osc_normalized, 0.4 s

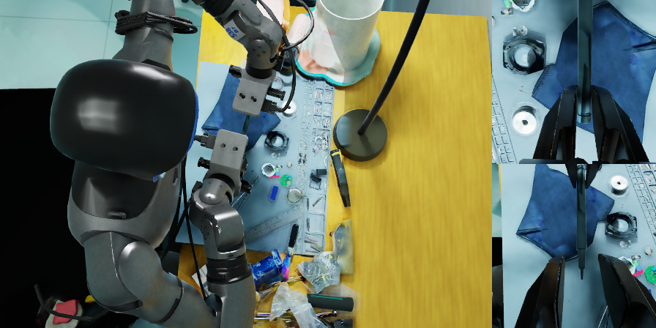R 128 89 97, 15 73 -67, 98 -20 0, 26. L 154 193 67, -10 -35 -93, -97 24 2, 10. Camera 165 -155 915, -2 27 -96, 100 6 0

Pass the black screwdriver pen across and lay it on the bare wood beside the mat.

[-0.001, 0.000, 0.003, 0.013, 0.002, 0.012, 0.36, 0.019, 0.064, -0.002, -0.012, -0.013, 0.068, 1.00]
